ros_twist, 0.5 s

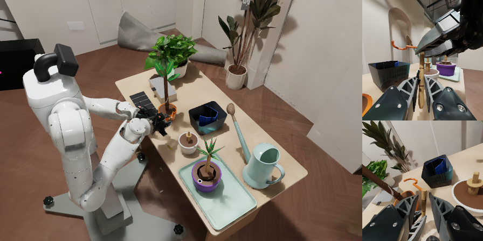R 418 -50 153, 84 34 -43, 13 -89 -44, 23. L 406 -21 99, 60 -80 7, -80 -60 0, 10. Camera 83 -829 1082, 31 59 -74, 89 -46 0

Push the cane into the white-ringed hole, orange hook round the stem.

right_twist: {linear: {x: 0.006, y: 0.003, z: -0.004}, angular: {x: -0.01, y: 0.00, z: 0.01}}
right_gripper: {position: 0.000}
left_twist: {linear: {x: 0.001, y: 0.002, z: 0.001}, angular: {x: 0.00, y: 0.00, z: 0.01}}
left_gripper: {position: 0.000}
